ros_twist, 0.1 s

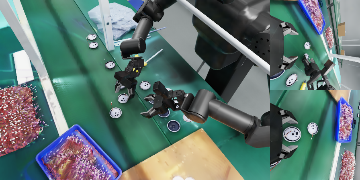R 407 -150 22, 54 19 -82, 34 -94 1, 82. L 366 17 114, 62 -53 -58, -65 -76 0, 81. Camera 644 456 963, -27 -52 -81, -88 48 -1

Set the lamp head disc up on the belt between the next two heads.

right_twist: {linear: {x: -0.003, y: 0.001, z: -0.018}, angular: {x: 0.00, y: 0.00, z: 0.00}}
right_gripper: {position: 0.083}
left_twist: {linear: {x: 0.000, y: 0.000, z: 0.000}, angular: {x: 0.00, y: 0.00, z: 0.00}}
left_gripper: {position: 0.082}
